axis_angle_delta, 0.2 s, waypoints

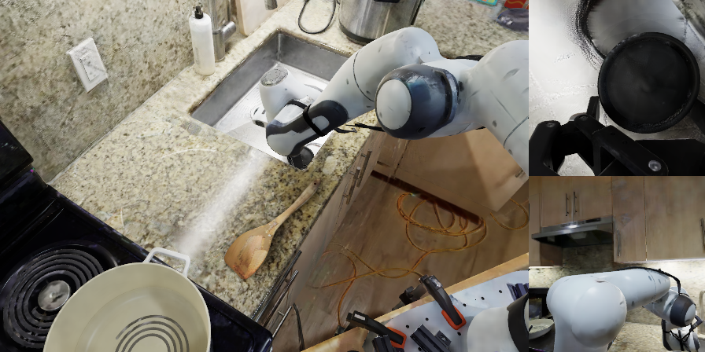R 683 59 14, -2 -22 -98, -99 10 0, 82. Camera 22 424 939, 55 -22 -80, -38 -93 0

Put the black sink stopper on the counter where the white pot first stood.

position: 0.1 0.0 0.0; rotation: 0.85 0.39 -0.36 0.4; gripper: 8.2
